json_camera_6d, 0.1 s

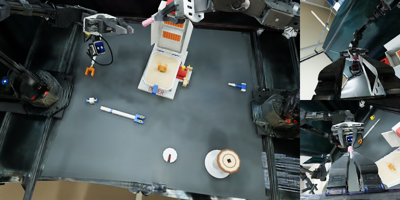R 23 -230 577, -86 -4 50, 49 -27 83, 4. L -68 -210 629, 82 43 -38, 53 -32 79, 26. Camera 802, 1 -38 -93
{"right": {"position": [0.023, -0.230, 0.577], "rotation": [-0.098, -0.962, -0.253, 0.493, -0.268, 0.828], "gripper": 0.004}, "left": {"position": [-0.068, -0.210, 0.629], "rotation": [-0.217, 0.848, 0.484, 0.527, -0.315, 0.789], "gripper": 0.026}}

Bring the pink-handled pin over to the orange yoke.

{"right": {"position": [0.023, -0.230, 0.577], "rotation": [-0.098, -0.962, -0.253, 0.493, -0.268, 0.828], "gripper": 0.000}, "left": {"position": [-0.071, -0.236, 0.628], "rotation": [-0.154, 0.901, 0.404, 0.511, -0.278, 0.813], "gripper": 0.026}}
